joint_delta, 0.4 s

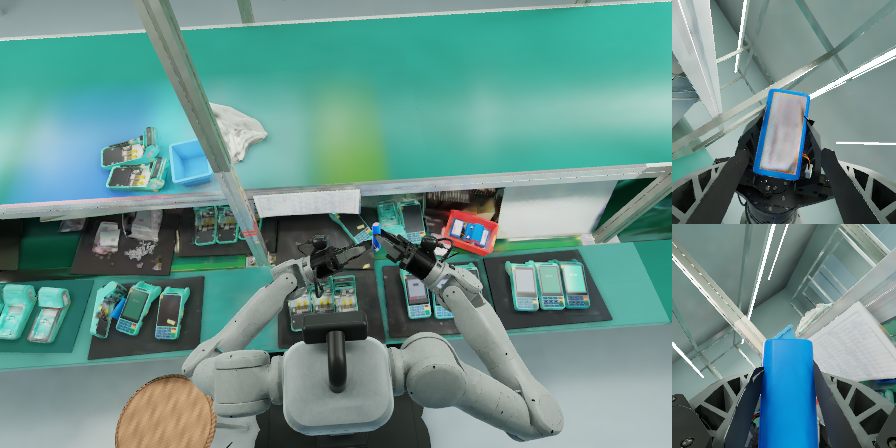R joints -130 -36 118 -136 103 16 26, 351 -128 387, 59 77 24, 67 -30 -68, 36. L joints 75 -58 -49 -114 -102 22 -27, 332 -105 360, 14 -88 45, -54 31 78, 58. Camera -132 -7 1327, 48 -2 -88, -7 -100 -2

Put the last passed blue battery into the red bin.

R493495559492538534488486 L499519480479478508513524
